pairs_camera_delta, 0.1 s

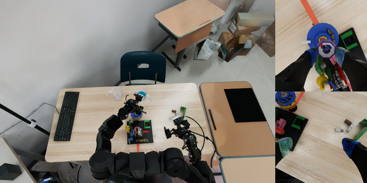R 219 215 1079, -32 -23 92, 90 -38 22, 91. L -6 134 1182, 15 29 95, 89 39 -26, 32. Camera 1242, -2 -50 -87

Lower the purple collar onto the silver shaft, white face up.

R: position x=+0 y=+0 z=+0 rotation rx=-0.1 ry=+0.0 rz=-0.1 grip=+1 | L: position x=-5 y=-1 z=+1 rotation rx=+0.7 ry=-0.9 rz=-0.1 grip=-13
